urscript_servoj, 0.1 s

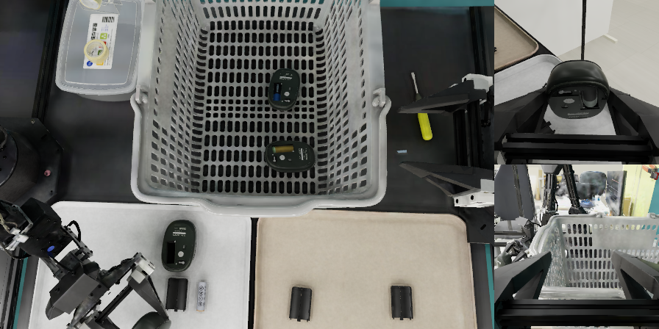R joints -1 -57 70 -1 -19 -1, 2 -185 311, 0 99 11, 100 0 3, 61. L joints -41 19 62 0 -67 0, -260 158 71, -62 -74 -24, -77 64 0, 56. Camera -163 -14 797, 24 4 -97, 5 -100 -3
servoj([-0.0144, -0.9884, 1.2194, -0.0154, -0.3389, -0.0135]) # right
rq_move(0) # right
servoj([-0.7113, 0.3343, 1.0813, -0.0051, -1.1727, 0.0008]) # left
rq_move(21) # left

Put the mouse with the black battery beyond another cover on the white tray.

servoj([-0.7137, 0.5072, 1.1055, -0.0069, -1.4964, 0.0044]) # left
rq_move(192) # left
